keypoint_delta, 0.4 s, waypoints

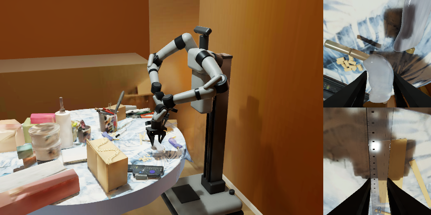R 2 790 1833, 2 100 2, 46 1 -89, 27. L -31 759 1507, -3 100 -7, 89 6 44, 41. Camera 825, 0 34 94, 100 0 0

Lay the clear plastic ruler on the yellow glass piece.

R521503486507501473485500522 L514521496483494464554501504
